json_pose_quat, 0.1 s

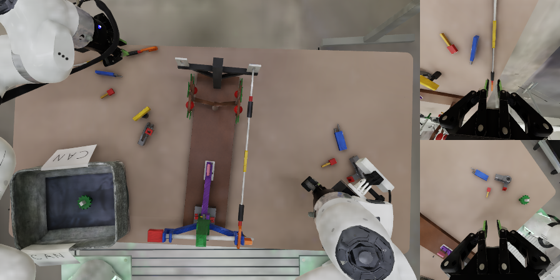R 336 -270 145, 7 -21 -97, -70 -71 10, 31. L 738 254 58, 7 -26 -96, 98 19 2, 26. Camera 455 -8 852, 2 2 -100, -1 -100 -2
{"right": {"position": [0.336, -0.270, 0.145], "rotation": [0.086, 0.922, -0.370, 0.074], "gripper": 0.031}, "left": {"position": [0.738, 0.254, 0.058], "rotation": [0.112, 0.631, 0.763, -0.078], "gripper": 0.026}}

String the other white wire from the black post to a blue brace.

{"right": {"position": [0.339, -0.299, 0.127], "rotation": [0.102, 0.902, -0.407, 0.099]}, "left": {"rotation": [0.112, 0.631, 0.764, -0.079]}}
